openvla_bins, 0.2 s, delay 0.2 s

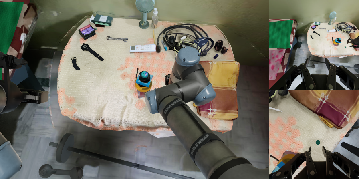R 179 28 967, 0 45 89, 48 78 -39, 46. L -290 11 586, 2 -3 100, 100 9 -2, 68. Camera 948, 0 -45 -89

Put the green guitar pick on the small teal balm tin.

128 128 128 128 128 127 134 128 128 128 128 128 128 197
